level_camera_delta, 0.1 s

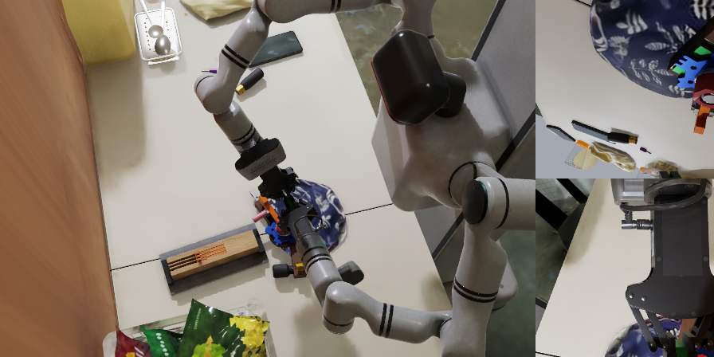R 45 1229 576, 47 82 -31, -85 33 -42, 5. L 51 1220 557, -24 46 86, -85 33 -41, 11. Camera 1385, 0 89 45, 100 0 0

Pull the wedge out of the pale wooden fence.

R500500500500500500495 L501501500500500500514
